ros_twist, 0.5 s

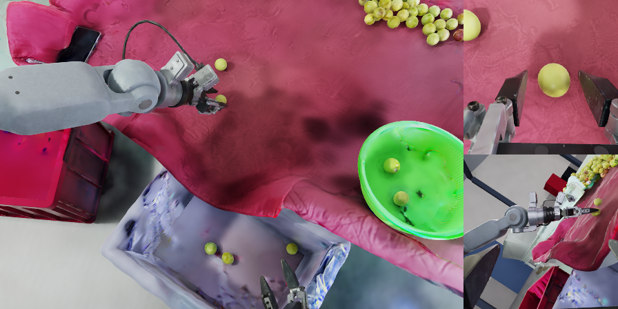R 288 -107 449, 72 67 17, 49 -32 -81, 101. L 642 155 341, 51 -36 -79, -57 -82 0, 49. Camera 238 -53 1166, 31 14 -94, 37 -93 -1

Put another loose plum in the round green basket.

right_twist: {linear: {x: 0.000, y: 0.000, z: 0.000}, angular: {x: 0.00, y: 0.00, z: 0.00}}
right_gripper: {position: 0.101}
left_twist: {linear: {x: 0.003, y: -0.002, z: -0.006}, angular: {x: 0.00, y: 0.00, z: 0.01}}
left_gripper: {position: 0.024}
